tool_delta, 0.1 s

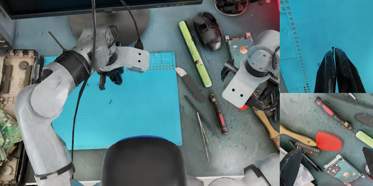R 234 731 269, -4 99 -10, -79 3 61, 81. L -54 772 306, 18 97 -15, -4 -15 -99, 1. Camera 851, 0 94 33, 100 0 0

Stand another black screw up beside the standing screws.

R499502497498499500501 L500493497508461497499
